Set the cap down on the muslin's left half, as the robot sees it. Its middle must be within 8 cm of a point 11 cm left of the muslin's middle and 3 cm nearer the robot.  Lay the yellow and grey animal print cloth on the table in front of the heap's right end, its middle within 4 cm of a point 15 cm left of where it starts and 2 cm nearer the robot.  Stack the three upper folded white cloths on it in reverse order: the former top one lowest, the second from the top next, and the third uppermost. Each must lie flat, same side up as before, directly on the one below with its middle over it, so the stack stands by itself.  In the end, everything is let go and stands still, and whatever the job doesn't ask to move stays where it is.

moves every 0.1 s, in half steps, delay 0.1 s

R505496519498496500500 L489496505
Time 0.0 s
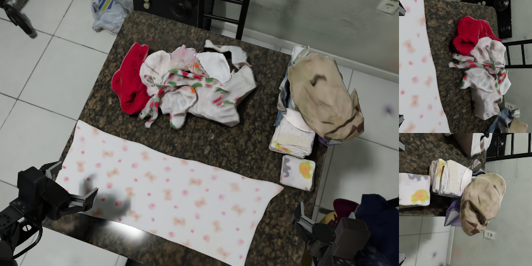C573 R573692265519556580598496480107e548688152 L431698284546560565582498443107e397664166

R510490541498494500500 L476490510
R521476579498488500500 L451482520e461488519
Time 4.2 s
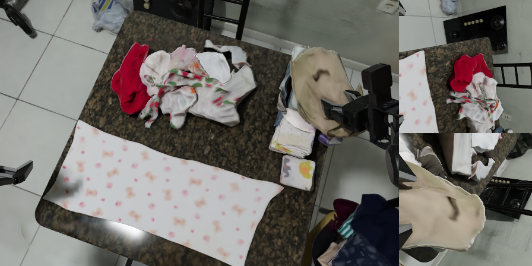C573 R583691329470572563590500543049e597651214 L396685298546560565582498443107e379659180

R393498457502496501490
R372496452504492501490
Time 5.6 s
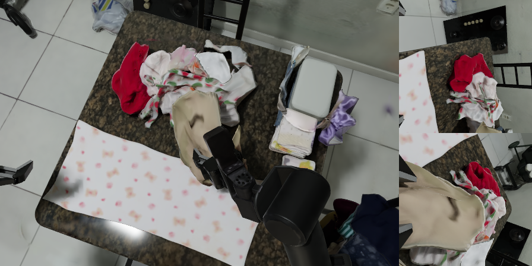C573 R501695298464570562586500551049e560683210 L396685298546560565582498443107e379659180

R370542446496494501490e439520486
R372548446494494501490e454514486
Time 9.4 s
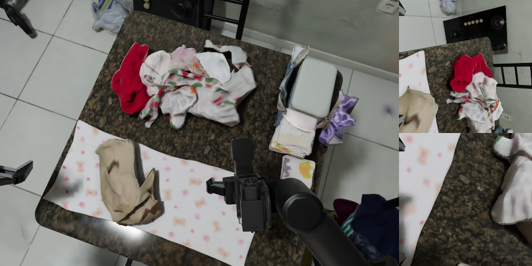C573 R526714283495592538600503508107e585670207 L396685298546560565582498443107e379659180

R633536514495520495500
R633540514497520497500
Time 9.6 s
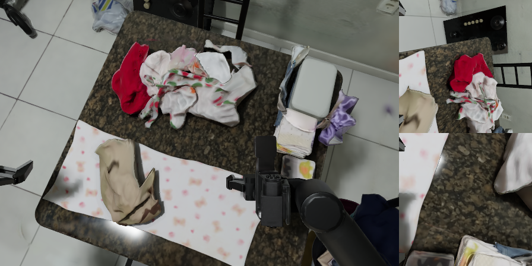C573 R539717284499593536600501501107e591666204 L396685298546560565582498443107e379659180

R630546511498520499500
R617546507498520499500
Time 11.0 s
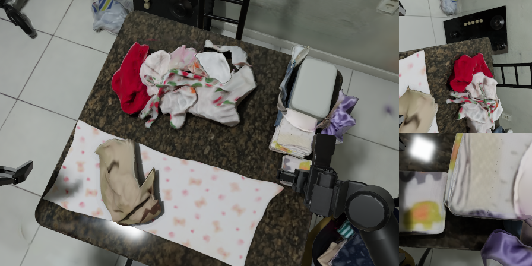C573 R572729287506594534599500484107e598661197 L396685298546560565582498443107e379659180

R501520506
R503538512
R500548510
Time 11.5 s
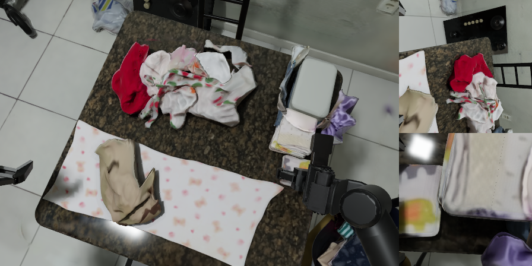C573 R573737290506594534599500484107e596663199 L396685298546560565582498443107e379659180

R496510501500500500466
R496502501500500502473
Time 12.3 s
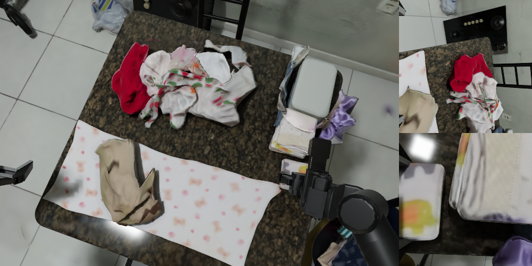C573 R571734286506594533599499483080e597663196 L396685298546560565582498443107e379659180

R500492498
hold
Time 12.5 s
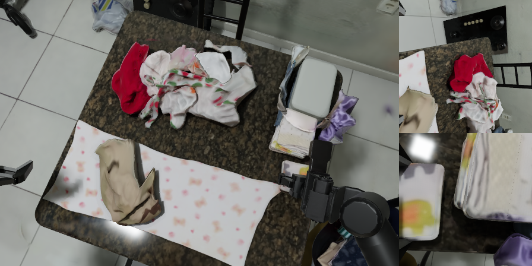C573 R571733285506594534599499483080e598662195 L396685298546560565582498443107e379659180

hold
R478496511500504502490
R456496523500506502490
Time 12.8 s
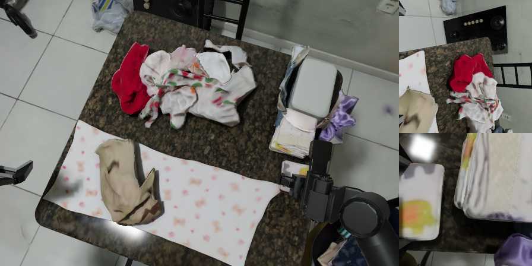C573 R571733285507594534598499483080e597663195 L396685298546560565582498443107e379659180

R413496541500510502490
R389496551500514500490
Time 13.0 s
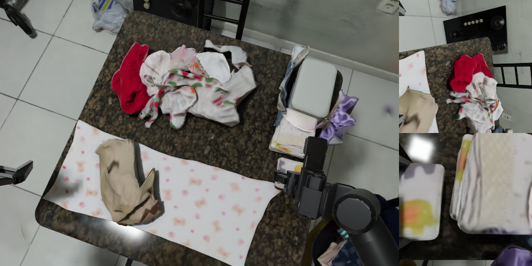C573 R566732288508594533598499479080e594665198 L396685298546560565582498443107e379659180

R365498556501514504490
R368500558500514502490
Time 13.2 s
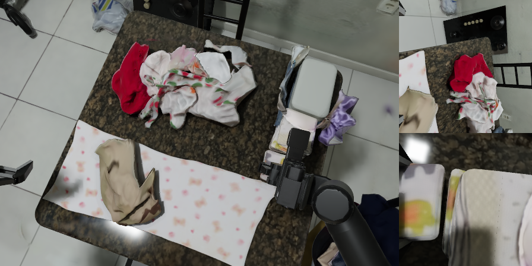C573 R554732293510594533596499474080e587669204 L396685298546560565582498443107e379659180

R386506549500512502490
R403510541500508502490
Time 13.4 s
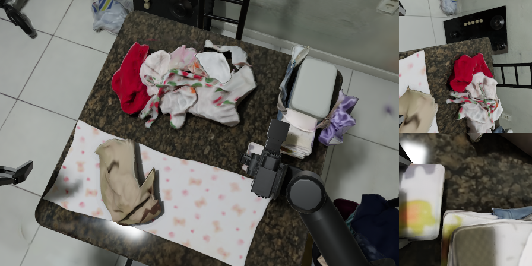C573 R542732298511594533595500469080e579673211 L396685298546560565582498443107e379659180

R450524522
R476530510
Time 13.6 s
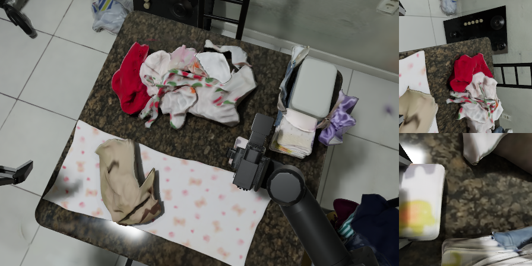C573 R534734302512594533594500466080e573675214 L396685298546560565582498443107e379659180

R499522502500502500528
R496508499500502500528
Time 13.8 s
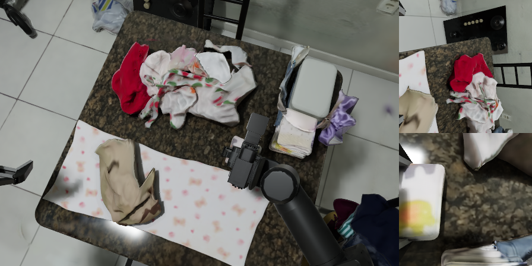C573 R533736303512594533594500466082e571675215 L396685298546560565582498443107e379659180

R496502499500500500522
R496500499500498500506
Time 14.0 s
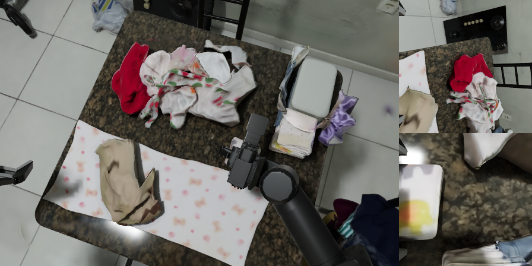C573 R533737303512594532594500465104e571675215 L396685298546560565582498443107e379659180

R496500501
R496500501
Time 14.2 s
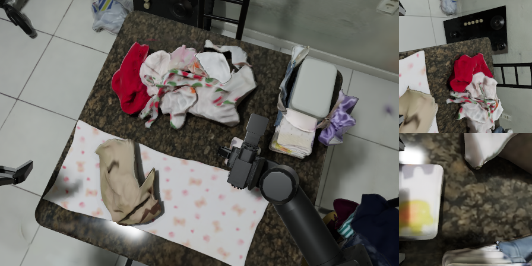C573 R533737302512594532594500465107e571675215 L396685298546560565582498443107e379659180

hold
hold
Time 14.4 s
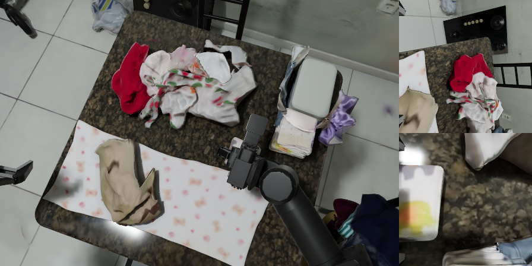C573 R532737302512594532594500466107e571675215 L396685298546560565582498443107e379659180

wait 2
R502480501
R504462501
R521426510499500502500
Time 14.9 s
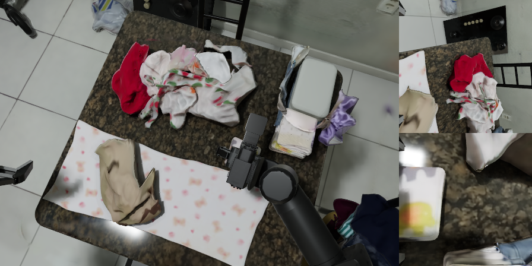C573 R532735302512594532594500466107e571675216 L396685298546560565582498443107e379659180

R538404512496500501500
R566398526494500501500
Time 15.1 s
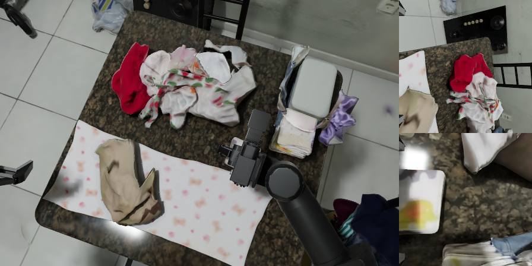C573 R534728302511595530594500467107e573673217 L396685298546560565582498443107e379659180

R579406529491498504500e556428538
R605430535488500503493e561414539
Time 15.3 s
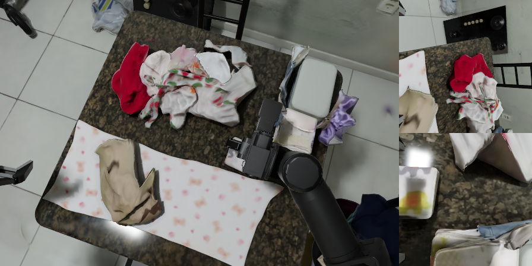C573 R539718304508596527595501468107e577668220 L396685298546560565582498443107e379659180

R620450538488498501493
R611478534490500500490
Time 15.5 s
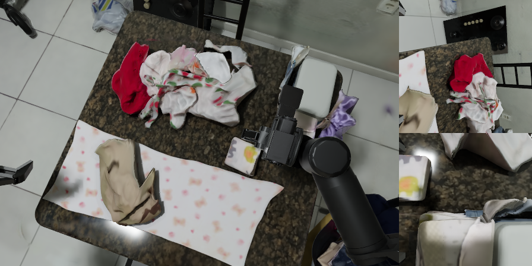C573 R549712307506597523595501470104e582660224 L396685298546560565582498443107e379659180

R600490530492502502494
R570500518492500502494e514446525
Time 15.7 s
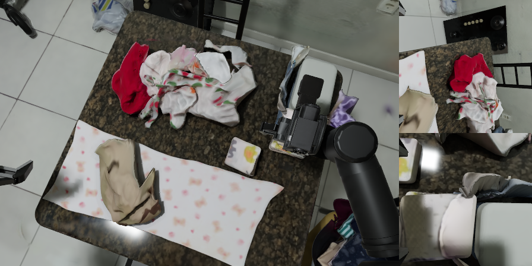C573 R559710310505598519595501470098e584654227 L396685298546560565582498443107e379659180

R553498514e511452520
R530498507
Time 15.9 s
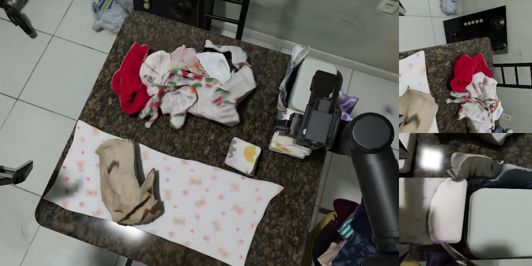C573 R565710312504598517595501470095e585649230 L396685298546560565582498443107e379659180

R517498502
R504500499
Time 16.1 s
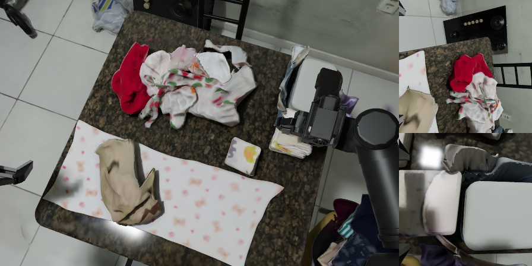C573 R567710313505598517595500470093e586647230 L396685298546560565582498443107e379659180

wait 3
R502520501
R503540503
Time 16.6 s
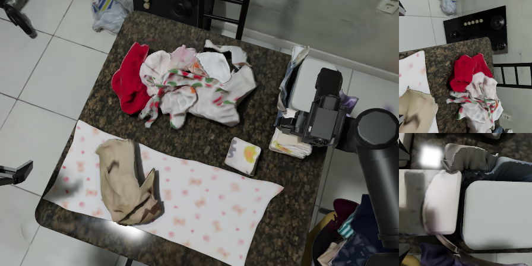C573 R568711313505598517595500470093e585647231 L396685298546560565582498443107e379659180

R501550504
R497548503498498500500
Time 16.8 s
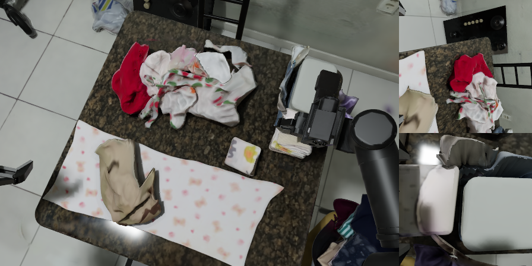C573 R568716314505598517595500470093e584648231 L396685298546560565582498443107e379659180

R498528500498498500479
R498510499498498500479
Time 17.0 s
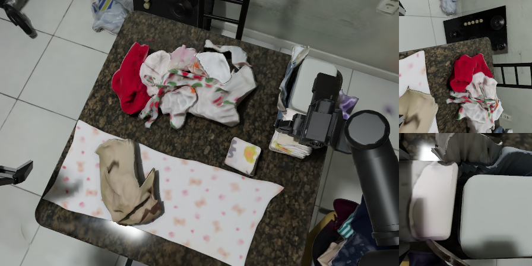C573 R568719314505598517595500470091e583648232 L396685298546560565582498443107e379659180

R498500500500500500484
R498498500500500500491
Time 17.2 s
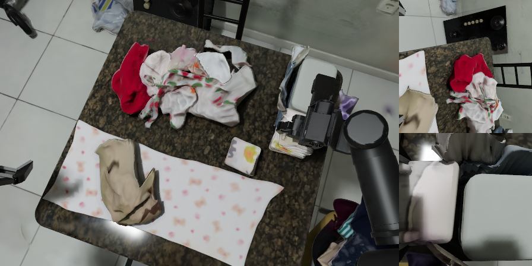C573 R569719314505599516596500471082e583648232 L396685298546560565582498443107e379659180

R496486501500500500491
R496472499500500500491
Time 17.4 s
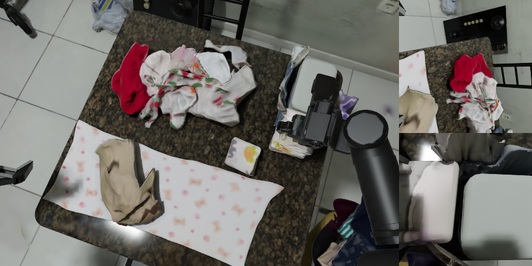C573 R568719314505599516596500470082e583648232 L396685298546560565582498443107e379659180

R491466498
R490470494
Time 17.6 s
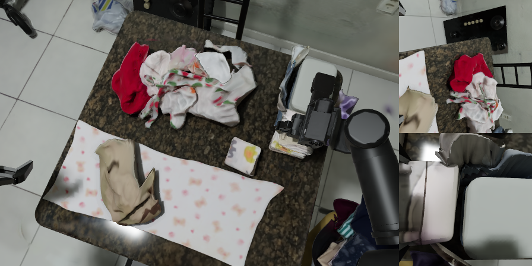C573 R568716313505599516596500471081e583648232 L396685298546560565582498443107e379659180

R493484496
R498496499
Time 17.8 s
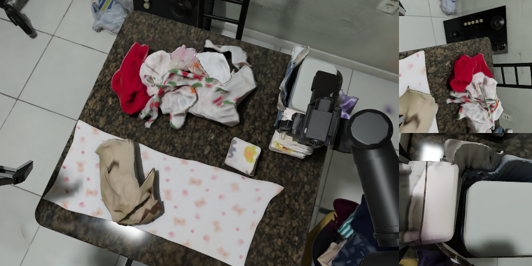C573 R567714313505599516596500471082e584648231 L396685298546560565582498443107e379659180

hold
hold
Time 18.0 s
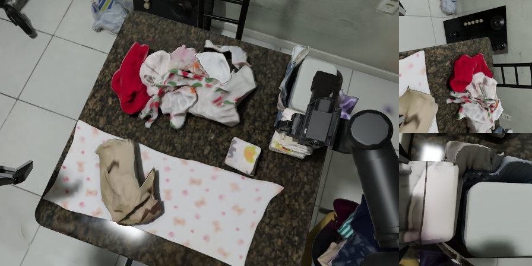C573 R566714313505599516596500471081e584648231 L396685298546560565582498443107e379659180

R482496494
R462492486500504500490
R426494474500504500490
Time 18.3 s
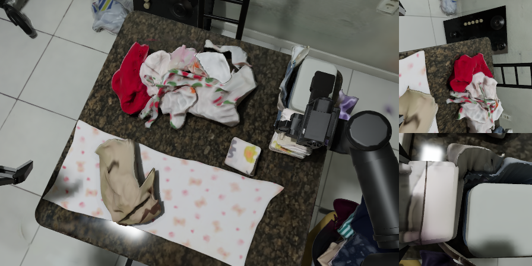C573 R564713312506599516595499470081e584649230 L396685298546560565582498443107e379659180

R403496465500506502490
R385502457500504502490e498528482
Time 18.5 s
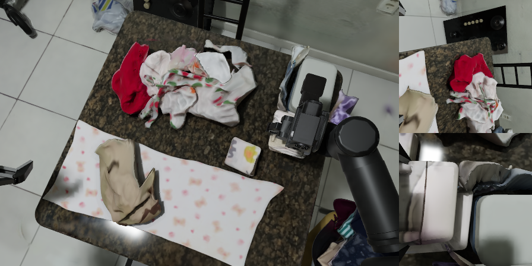C573 R555712309507598516594499466081e584653228 L396685298546560565582498443107e379659180

R379504457500504502490e492520492
R400534460
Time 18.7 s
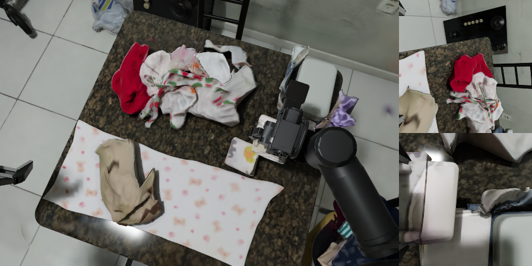C573 R546712306506598516593500464081e583655227 L396685298546560565582498443107e379659180

R416562466500502500490
R451580477
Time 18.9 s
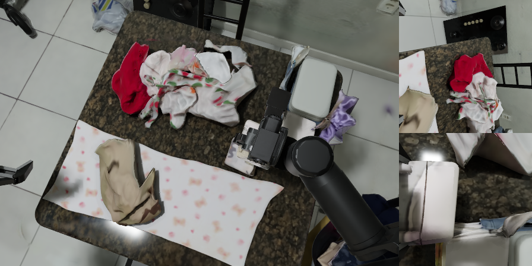C573 R537716303507598517593500463081e581658226 L396685298546560565582498443107e379659180

R479582489e490506502
R501564496e500492508
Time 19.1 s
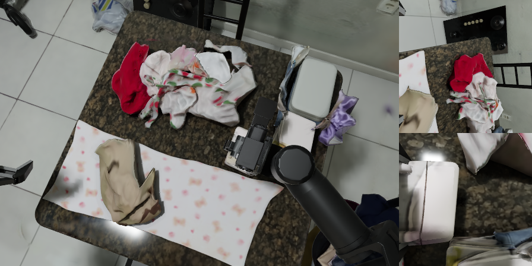C573 R532724301506598517593501463081e579661226 L396685298546560565582498443107e379659180

R508542498
R504518501500500498526
